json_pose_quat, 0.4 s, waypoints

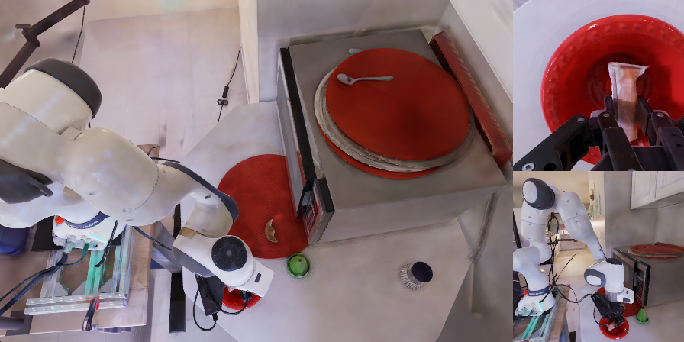R 418 -213 42, 1 0 -100, -28 96 0, 27. Camera 459 -368 1028, 3 46 -89, 100 -8 -1
{"arm": {"position": [0.418, -0.213, 0.042], "rotation": [0.007, -0.143, 0.990, 0.000], "gripper": 0.027}}

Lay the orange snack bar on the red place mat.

{"arm": {"position": [0.411, -0.210, 0.086], "rotation": [0.000, -0.150, 0.989, 0.001], "gripper": 0.001}}
